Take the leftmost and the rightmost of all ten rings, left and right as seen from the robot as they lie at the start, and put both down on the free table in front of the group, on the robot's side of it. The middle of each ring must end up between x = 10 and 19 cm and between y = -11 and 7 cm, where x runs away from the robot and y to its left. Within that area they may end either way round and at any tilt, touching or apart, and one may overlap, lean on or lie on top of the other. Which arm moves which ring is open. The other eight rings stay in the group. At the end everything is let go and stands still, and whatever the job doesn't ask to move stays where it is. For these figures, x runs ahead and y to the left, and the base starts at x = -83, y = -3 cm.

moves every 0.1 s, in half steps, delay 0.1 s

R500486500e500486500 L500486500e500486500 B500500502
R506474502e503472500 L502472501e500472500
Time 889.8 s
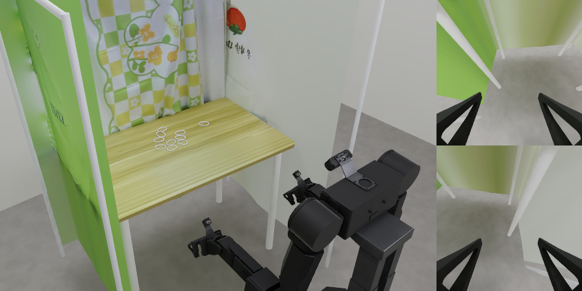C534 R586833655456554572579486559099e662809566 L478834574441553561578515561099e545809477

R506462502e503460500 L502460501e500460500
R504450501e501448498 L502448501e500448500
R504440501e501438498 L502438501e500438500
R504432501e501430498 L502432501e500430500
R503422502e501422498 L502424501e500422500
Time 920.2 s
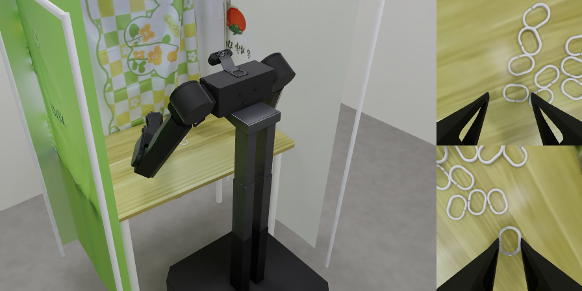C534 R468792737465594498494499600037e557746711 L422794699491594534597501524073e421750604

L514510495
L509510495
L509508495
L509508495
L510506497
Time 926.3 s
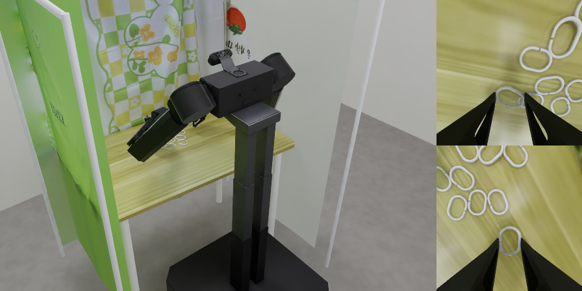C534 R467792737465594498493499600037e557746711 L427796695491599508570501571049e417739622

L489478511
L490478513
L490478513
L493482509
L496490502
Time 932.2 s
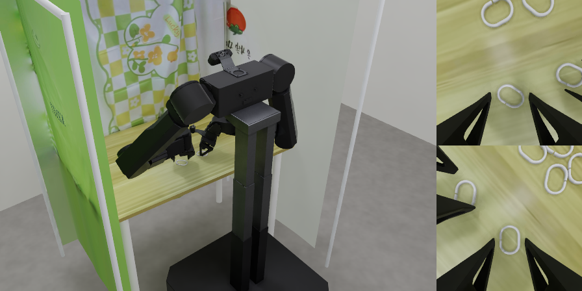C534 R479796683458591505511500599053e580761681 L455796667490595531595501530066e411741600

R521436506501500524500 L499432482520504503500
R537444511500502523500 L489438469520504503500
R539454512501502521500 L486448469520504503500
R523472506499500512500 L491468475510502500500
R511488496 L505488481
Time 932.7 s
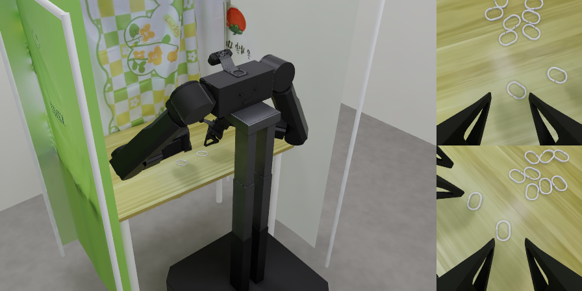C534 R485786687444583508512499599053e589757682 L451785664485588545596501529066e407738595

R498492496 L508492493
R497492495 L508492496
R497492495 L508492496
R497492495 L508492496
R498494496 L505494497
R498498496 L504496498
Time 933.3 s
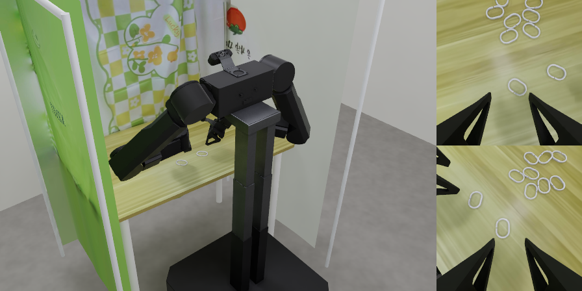C534 R486785687443582507512499599053e591756683 L452784663486588545596500529066e407738593

R498498496 L501496498
R498498496
R498498496
hold
hold
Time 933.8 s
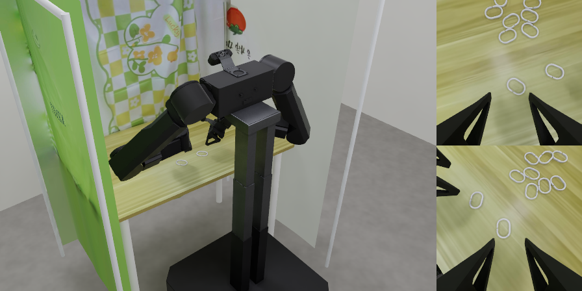C534 R486785687443582507512500599053e591756682 L452784663487588546596500528066e407738593

hold
hold
hold
hold
hold
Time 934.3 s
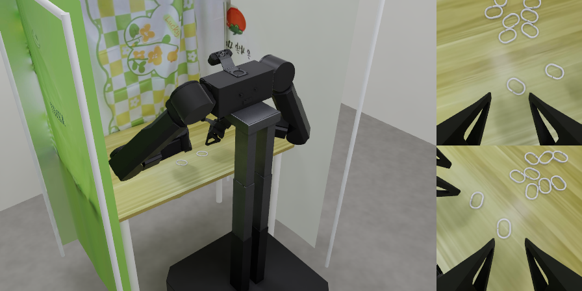C534 R486785687443582507512500599053e591756682 L452784663487588546596500528066e407738593

hold
hold
hold
hold
hold
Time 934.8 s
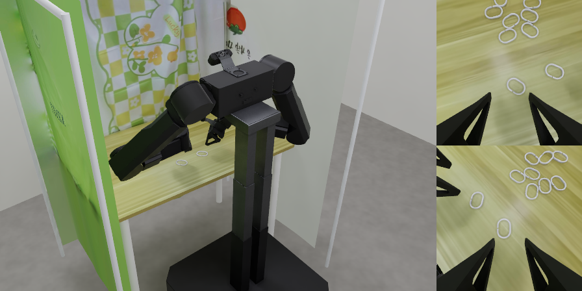C534 R486785687443582507512500599053e591756682 L452784663487588546596500528066e407738593

hold
hold
hold
hold
hold
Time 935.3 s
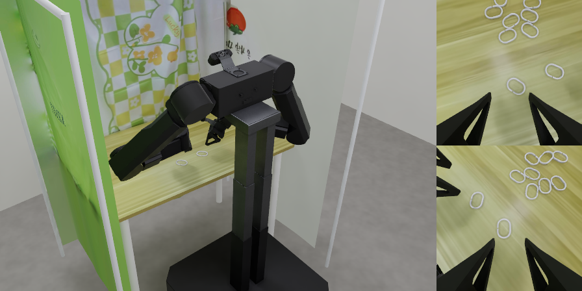C534 R486785687443582507512500599053e591756682 L452784663487588546596500528066e407738593

done
